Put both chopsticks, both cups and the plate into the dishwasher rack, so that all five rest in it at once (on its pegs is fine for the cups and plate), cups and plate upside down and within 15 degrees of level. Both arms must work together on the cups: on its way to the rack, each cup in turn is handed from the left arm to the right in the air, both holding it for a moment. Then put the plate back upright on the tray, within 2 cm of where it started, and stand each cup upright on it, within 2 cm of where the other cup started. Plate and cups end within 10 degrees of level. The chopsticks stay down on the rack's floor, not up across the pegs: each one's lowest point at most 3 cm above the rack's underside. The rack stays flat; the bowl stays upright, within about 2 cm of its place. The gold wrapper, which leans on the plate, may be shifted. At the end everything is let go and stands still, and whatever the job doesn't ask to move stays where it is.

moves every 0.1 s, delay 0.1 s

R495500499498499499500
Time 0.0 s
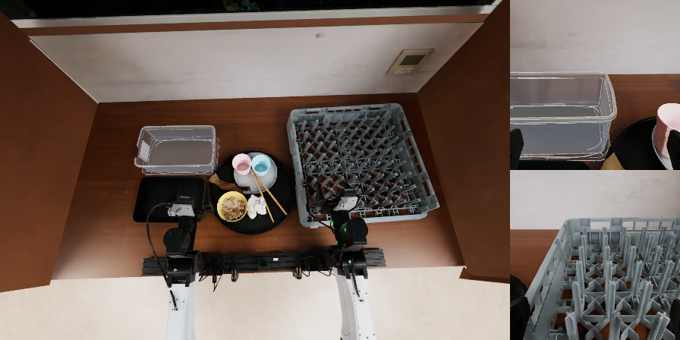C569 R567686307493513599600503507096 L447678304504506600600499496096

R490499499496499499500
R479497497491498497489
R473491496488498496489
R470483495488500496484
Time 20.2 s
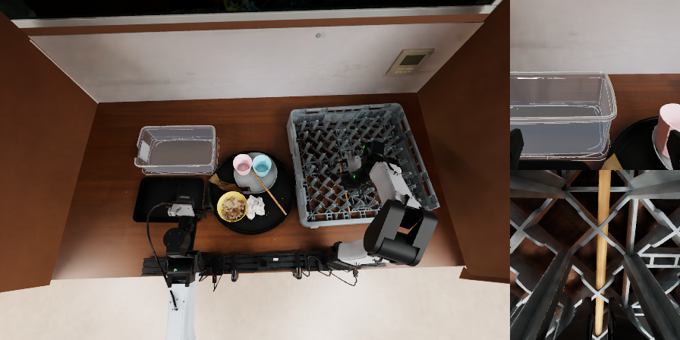C569 R592712312499600506600501506012 L447678304504506600600499496096

hold
hold
hold
R501496502
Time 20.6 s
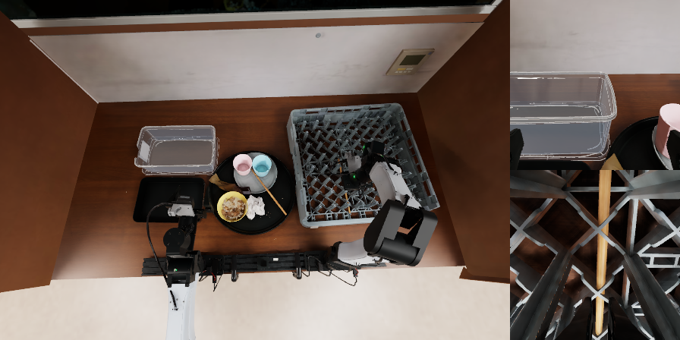C569 R592712312499600506600501506012 L447678304504506600600499496096

R501492503
R502480505
R503469508
R503455512504500499500
R503446513505500499500
R492445510507497499500
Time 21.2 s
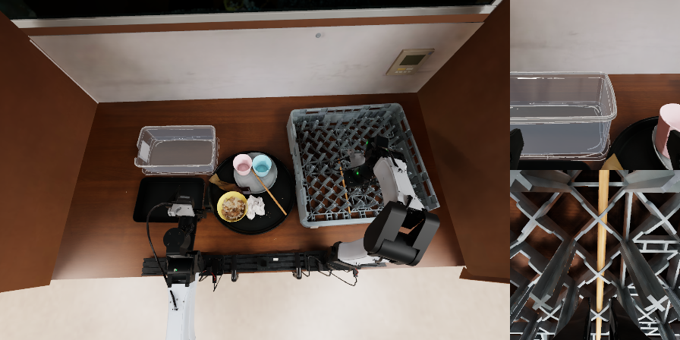C569 R592703311498600500600502505014 L447678304504506600600499496096

R482446509510494499500
R469456504511490500500
R463464503512489501500
R461471500511489502500
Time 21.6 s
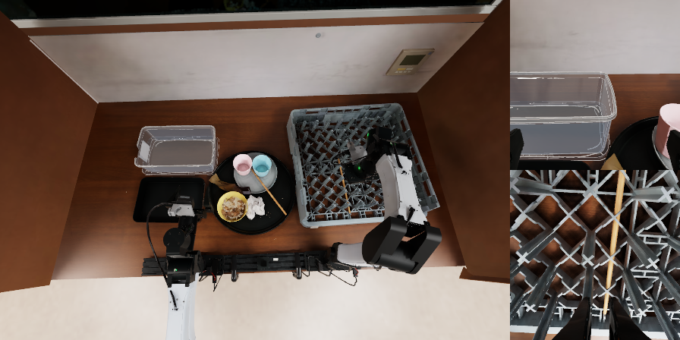C569 R584691312499600507599500515014 L447678304504506600600499496096

R459477497509489503507
R457482493508489503507
R454486490506489503500
R467490491505493503500
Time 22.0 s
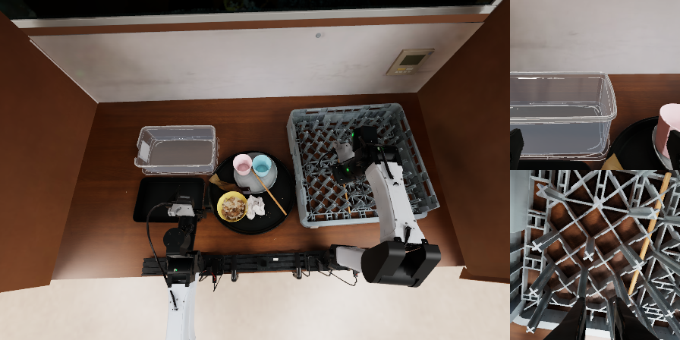C569 R571685311496599515596499528020 L447678304504506600600499496096

R468492492505494504500
R465493492505493503500
R456492491506490504500
R469492494505494503500
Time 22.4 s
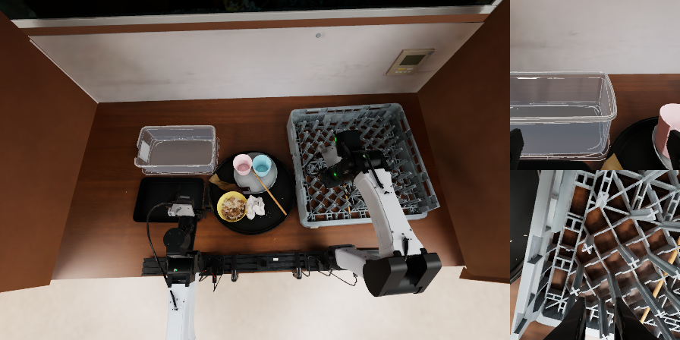C569 R559684309493598518592500538020 L447678304504506600600499496096

R470495493504495503500
R466497493504495503500
R458498490504493503500
R472497493504496502500
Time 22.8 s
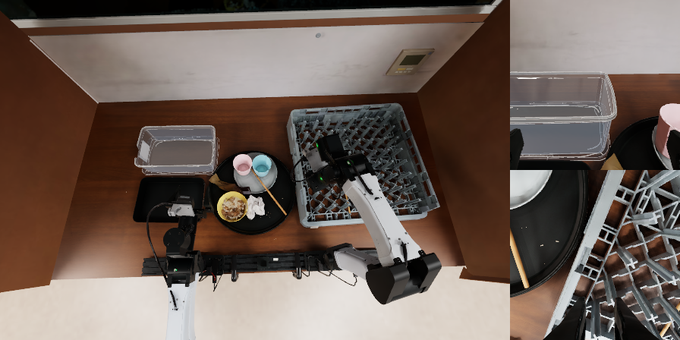C569 R547684307489597520589501546020 L447678304504506600600499496096

R472498493504497502500
R469498493504496502500
R461499491504495502500
R474499493503497501500
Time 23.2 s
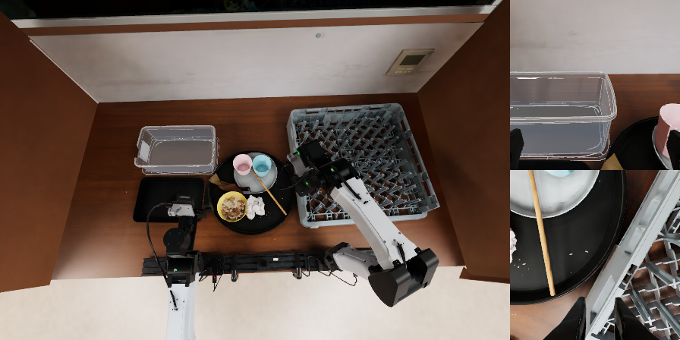C569 R536684305485596522585502553020 L447678304504506600600499496096

R474505494503498501500
R471510495503497501500
R471512493502496500500
R477519494
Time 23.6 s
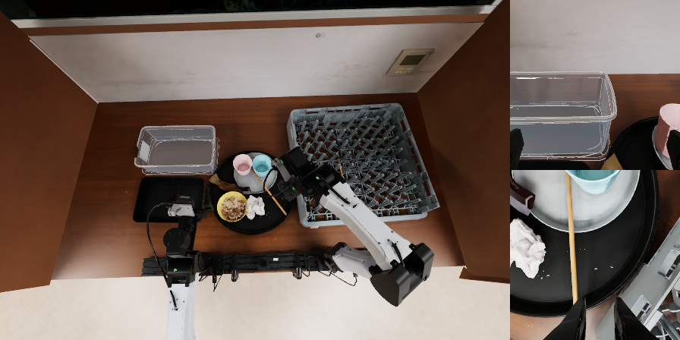C569 R525687303481595524582502558020 L447678304504506600600499496096

R482521497501499499500
R486523497
R492521498
R496517499
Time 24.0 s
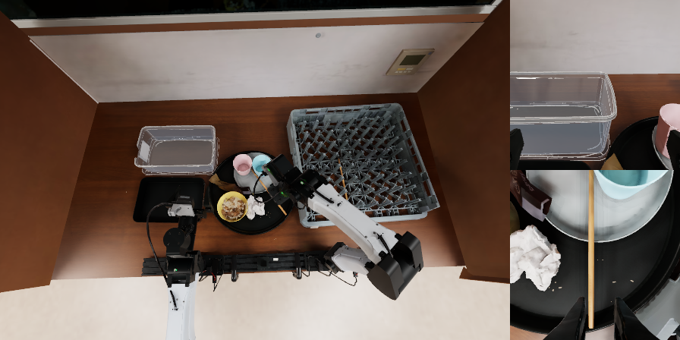C569 R519694302481595524581502559021 L447678304504506600600499496096

R498514499
R498512499
R498510499
R499508499
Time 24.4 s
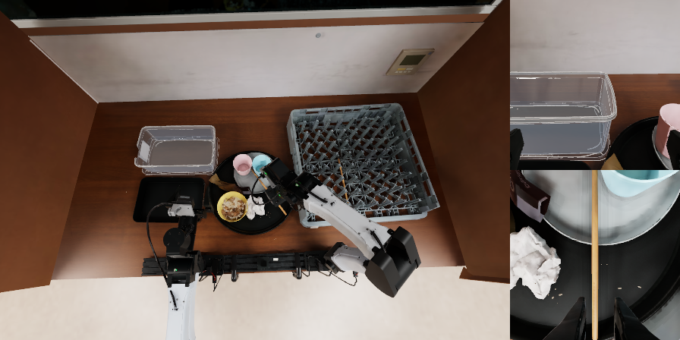C569 R519698302481595524581502558021 L447678304504506600600499496096

R499508500
R499508500
R499509499
R499506499
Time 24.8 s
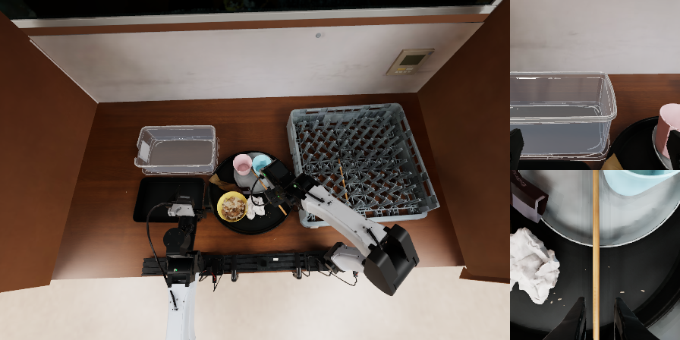C569 R518701302481595524581502558021 L447678304504506600600499496096

R500503500
R500501500
hold
hold
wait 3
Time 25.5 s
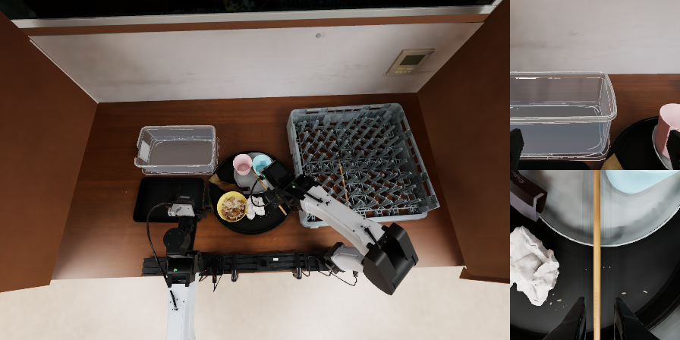C569 R518702302482595524581501558021 L447678304504506600600499496096

hold
hold
hold
R499502500
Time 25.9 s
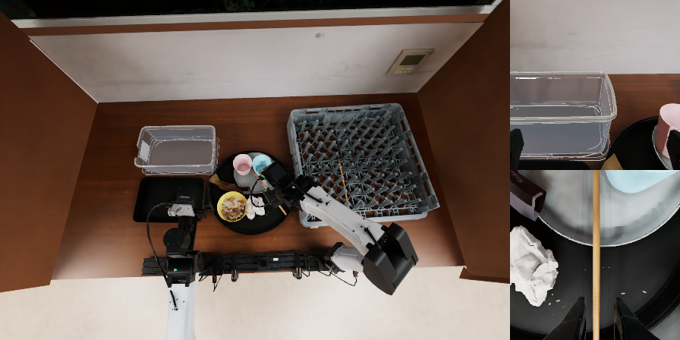C569 R518702302482595524581500558021 L447678304504506600600499496096

R499505501
R500513500
R500519500
R501526500
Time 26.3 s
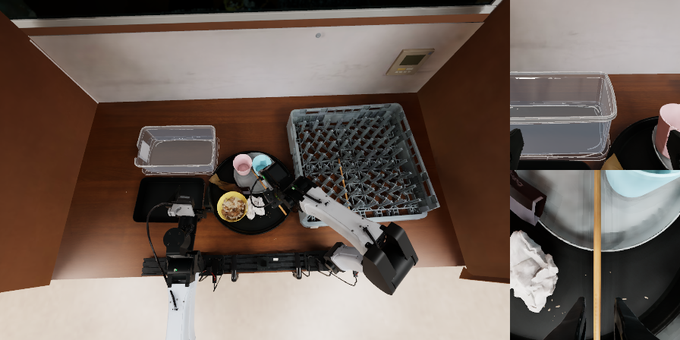C569 R517705303481595526581501558021 L447678304504506600600499496096

R501528500
R502520499
R502518499
R501516501
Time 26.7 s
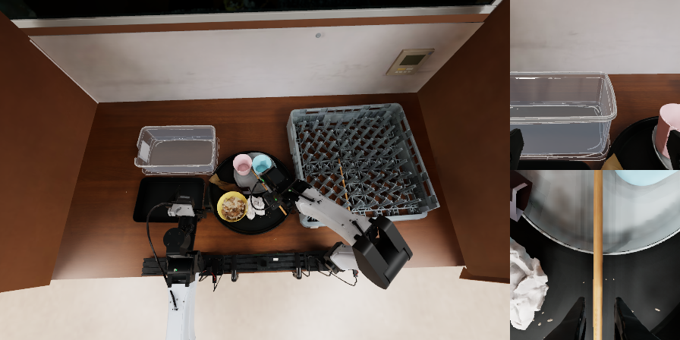C569 R517712303481595525581501558021 L447678304504506600600499496096

R501516500
R502515499
R501512500
R501512500
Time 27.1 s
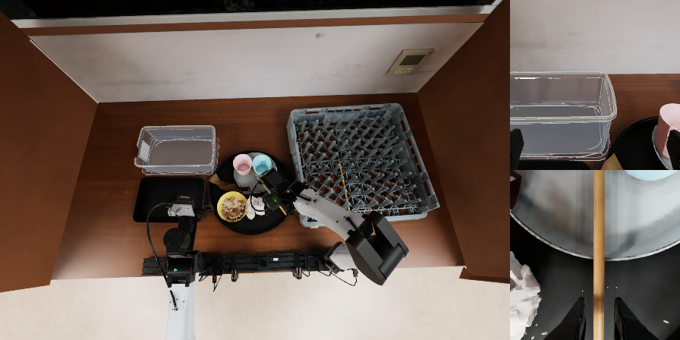C569 R517716303481595525581501558021 L447678304504506600600499496096

R502509500
R502508500
R501507500
R500505502
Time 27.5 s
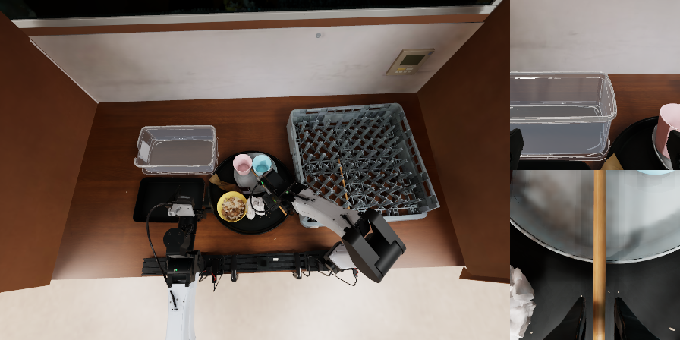C569 R517719303481595525581501558021 L447678304504506600600499496096

R499502503
R498500504
R498498505
R498497505
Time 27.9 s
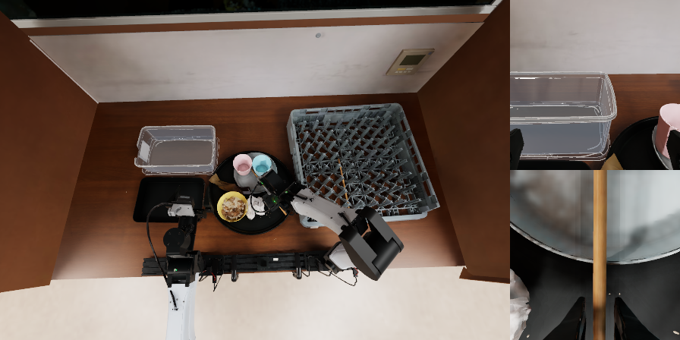C569 R517720303482595524581500558021 L447678304504506600600499496096

R497497505
R497497505
R497497505
R497496505
R497496505
R497496505
R497495505
R497495505
R497495505
R497496505
R497496505
R498496505
R498496504
R498496504
R498496504
R498496504
R498496504
R499497503
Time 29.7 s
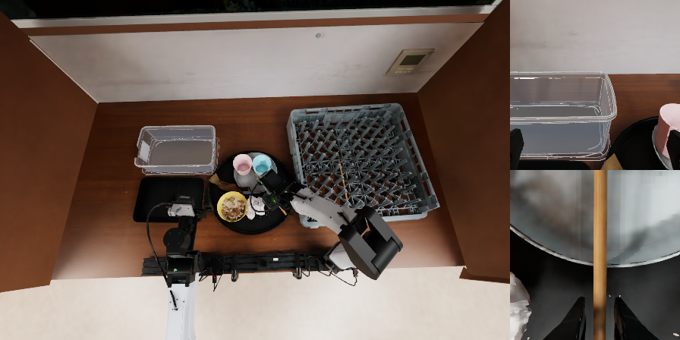C569 R517719303482595524581500558021 L447678304504506600600499496096

R500499502
hold
hold
hold
R500500500500500500479
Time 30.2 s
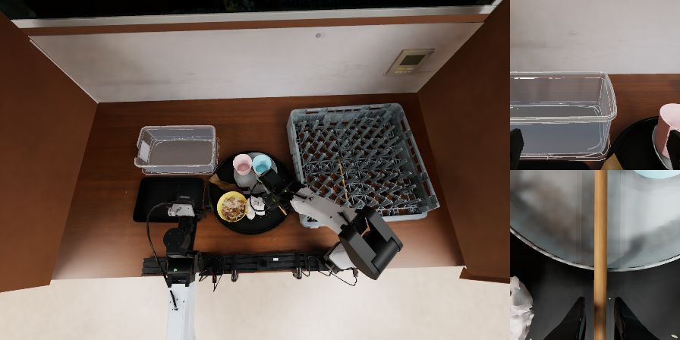C569 R516719304482595524581501558021 L447678304504506600600499496096

R500500500500499500479
R500500500500499500494
R500500500500499500494
R500500500500499500494
R500498500
R499495499
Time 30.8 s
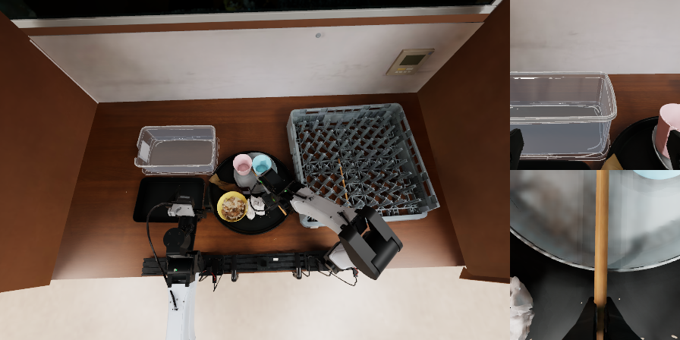C569 R516719304482595524581500559007 L447678304504506600600499496096

R498489497499500500494
R496483496499500500494
R494476493499500500494
R491470488
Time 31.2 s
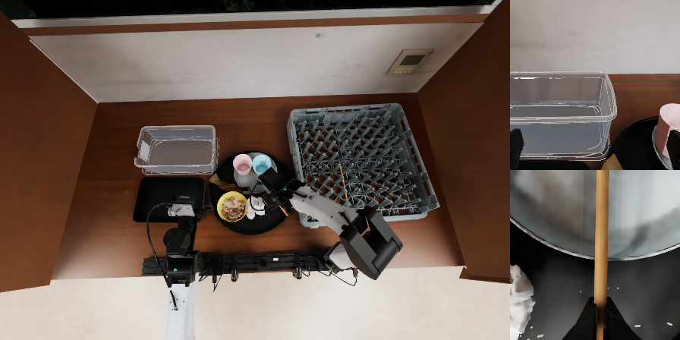C569 R518717302486597520581500559007 L447678304504506600600499496096

R489463484502501503494
R490459484503502504494
R493454489504502504494
R495452494504503504494
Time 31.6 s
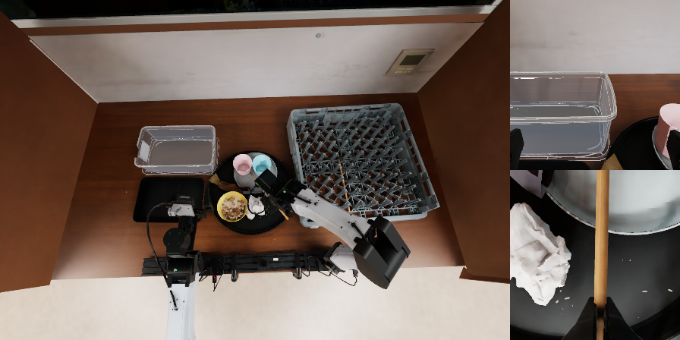C569 R516706296486597518580500560007 L447678304504506600600499496096

R495457497504503504494
R501459502503504503494
R509459504502505502494
R510466506503505503494
